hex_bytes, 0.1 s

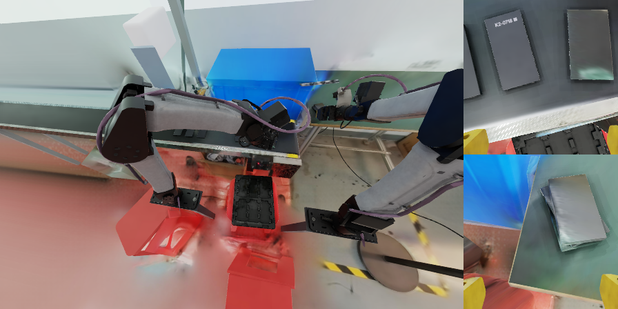R 434 484 505, -2 65 76, 100 0 3, 71. L 74 450 338, 18 85 49, 93 2 -38, 73. Camera 546, -7 86 51, 100 8 0

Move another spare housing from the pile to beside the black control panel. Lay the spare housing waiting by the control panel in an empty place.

7F786583781C7FB7E13C17FF84A8647FA7F580E3B9
